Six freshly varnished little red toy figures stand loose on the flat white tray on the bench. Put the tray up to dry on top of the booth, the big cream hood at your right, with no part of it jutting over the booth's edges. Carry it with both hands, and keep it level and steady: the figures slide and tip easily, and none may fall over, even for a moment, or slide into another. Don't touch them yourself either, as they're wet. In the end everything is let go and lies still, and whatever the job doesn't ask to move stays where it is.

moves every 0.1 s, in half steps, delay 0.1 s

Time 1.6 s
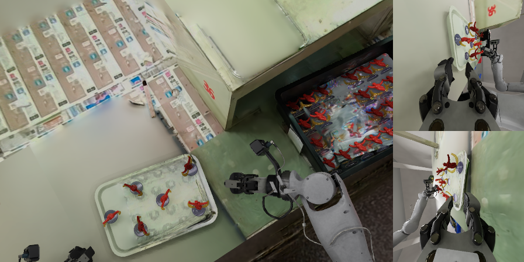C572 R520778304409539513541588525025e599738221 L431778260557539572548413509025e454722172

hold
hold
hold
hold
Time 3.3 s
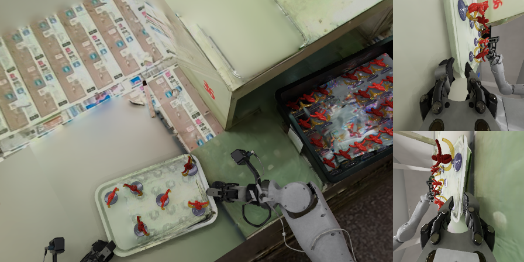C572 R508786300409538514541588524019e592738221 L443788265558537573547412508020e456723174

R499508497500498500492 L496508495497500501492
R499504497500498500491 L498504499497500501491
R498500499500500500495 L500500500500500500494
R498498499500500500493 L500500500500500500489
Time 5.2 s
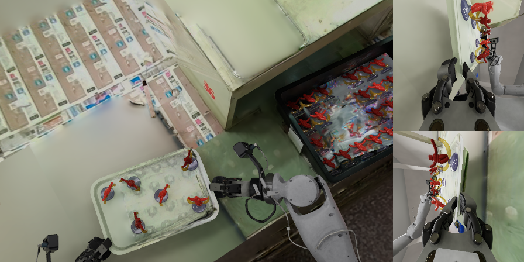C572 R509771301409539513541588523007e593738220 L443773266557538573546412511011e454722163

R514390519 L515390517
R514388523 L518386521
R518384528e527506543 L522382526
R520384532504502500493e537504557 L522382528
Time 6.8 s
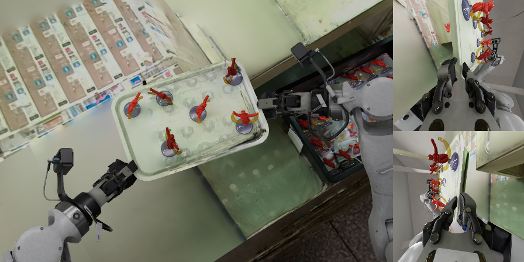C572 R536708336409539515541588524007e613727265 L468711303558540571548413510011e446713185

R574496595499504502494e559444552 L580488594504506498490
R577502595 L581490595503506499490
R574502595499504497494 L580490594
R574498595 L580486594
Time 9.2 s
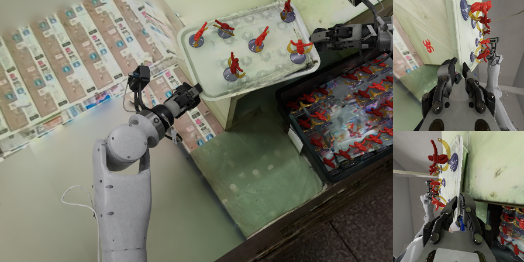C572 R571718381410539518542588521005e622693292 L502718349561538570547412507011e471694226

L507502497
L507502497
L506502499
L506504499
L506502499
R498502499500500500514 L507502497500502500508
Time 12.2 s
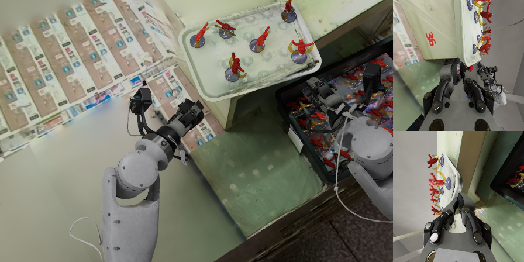C572 R568718356469539587540588474000e636724246 L503720340553538576546412512000e469710213

R509498534501496498500e533466533 L513498520499494502500
R516498541502492497500 L515498524501492503500
R526498552502492497500 L523496527502490501500
R528496556501492498500 L524496530500490500500
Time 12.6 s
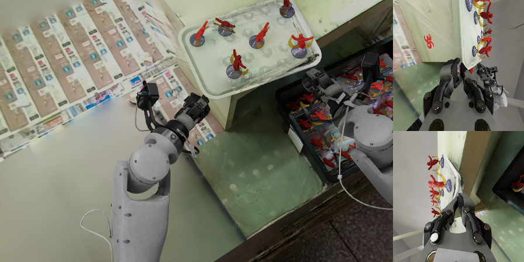C572 R569719362465539585540588476000e640719251 L507720344549538578546412514000e472709216

R531494558501494498500 L525496531500490500500
R530494557502494497500e527452539 L523494531502488501500
R529494559502492497500e525450540 L525496531502488501500
R527498558500490496500 L527496529500490500500
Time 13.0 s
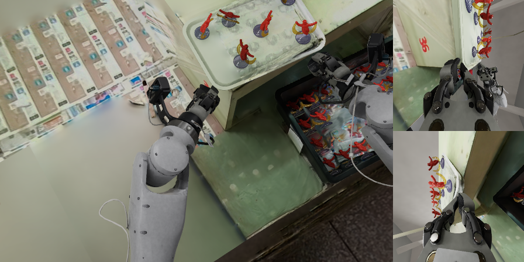C572 R573719373459538583541589479000e644712258 L512720350543538582545412518000e478707220

R529498559501492498500 L527496529500490500500
R527496558501492498500 L524494532502490501500e518476521
R527496558501492498500 L524496532502490501500e516472522
R527494558501492498500 L524496532502490501500
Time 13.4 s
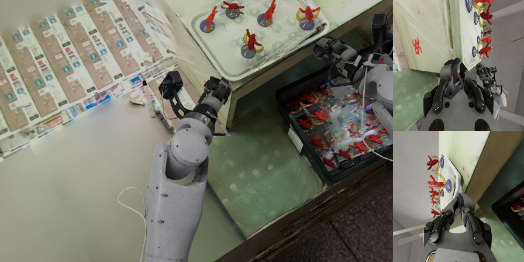C572 R577719385452539579543589483000e645705266 L519720357536538585543412521000e485703224

R526494552501494498500 L523494527500490500500
R523492546502496497500 L520494525500492500500
R517494530 L508494517
R512494518 L499494509
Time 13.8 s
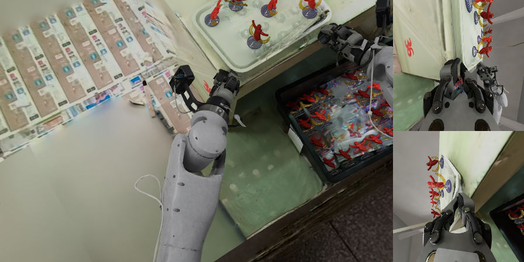C572 R580719392449539577544588485000e644701271 L523720361532539586542412523000e489699227

R506496509 L492494505e489494502
R506496506 L493494503e487496501
R505496503 L491496503
R505496503 L489498502
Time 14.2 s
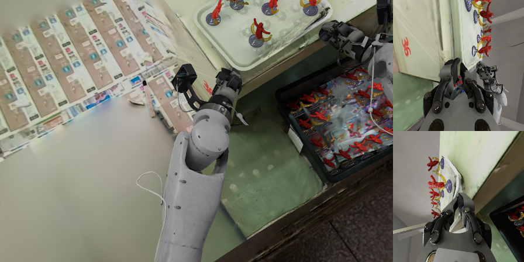C572 R581719393449539577544588485000e643701272 L524719362532538586542412523000e489697228

R505496503 L493498503
R503498502 L496500500
R503498502
hold
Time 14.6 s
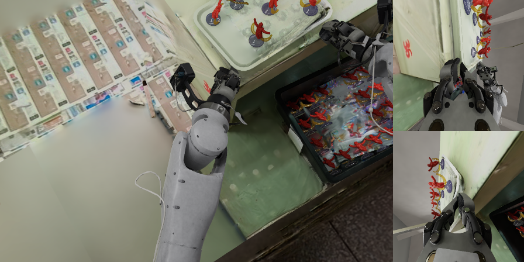C572 R581718393449539577545588485000e644701272 L523719362532538587542412523000e489697228

hold
hold
hold
hold
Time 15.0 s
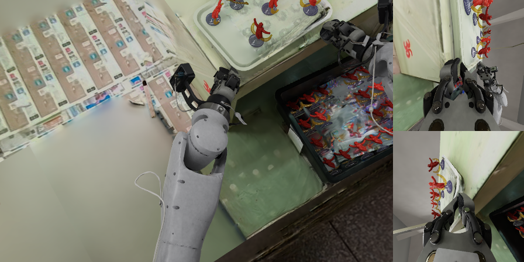C572 R581718394450539577545588485000e644700272 L523719362532538587542412523000e488697228

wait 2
R502500497 L499498494
R504500493 L498498489
R510498480500498500514 L493498474500500500514
R514496471500498500506 L492496461500500500506
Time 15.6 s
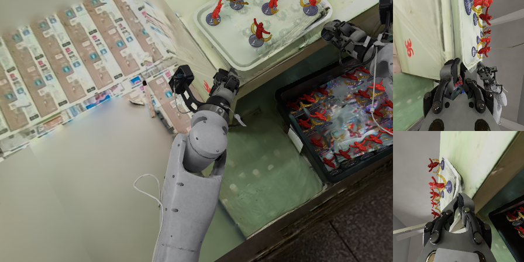C572 R583718392450538577545588486002e645700270 L522719359531538587542412524002e486701226

R513484468498500499516 L493484455501500498516
R512476467497500501512 L496472455501500498512e460530470
R508462469500498500533 L499460454502502501533e459520476
R506460468500498500525 L498456456502502504526
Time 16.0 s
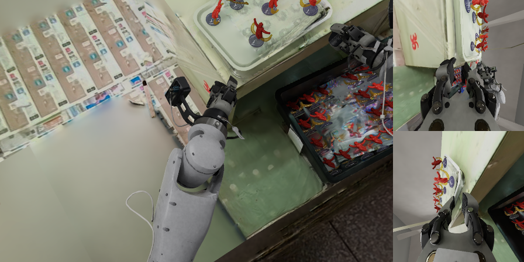C572 R586713386450539577545588485027e649699266 L520714350531539587542412524027e480707220

R502468475500500500523 L503464469503502499523
R501482484500500500511 L503478481501500498510
R499496490499500502506 L501492491500500500505
R499500494 L499494497
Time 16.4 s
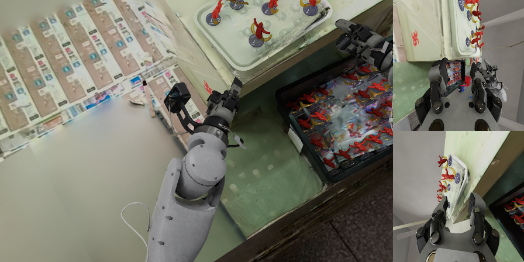C572 R586708383450539577546588486049e651698264 L521710346531538587542412524049e477709218

R498504496
R498502496
R498502496
hold
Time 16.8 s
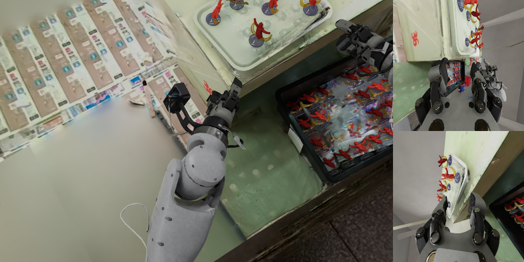C572 R586708383450539577545588485050e651699264 L521709345531538587542412523049e477709217

hold
hold
hold
hold
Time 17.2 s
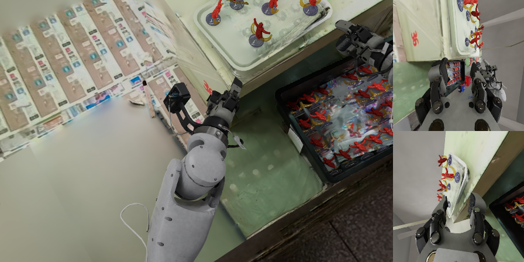C572 R586708383450539577545588485050e651699264 L521709345531538587542412523049e477709217

hold
hold
hold
hold
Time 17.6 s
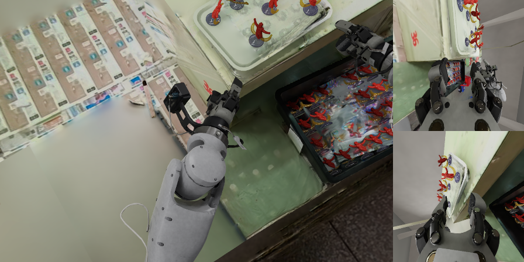C572 R586708383450539577545588485050e651699264 L521709345531538587542412523049e477709217

hold
hold
hold
hold
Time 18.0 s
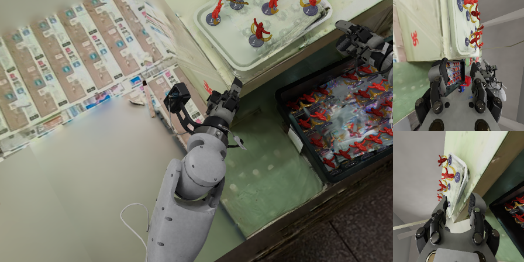C572 R586708383450539577545588485050e651699264 L521709345531538587542412523049e477709217

done
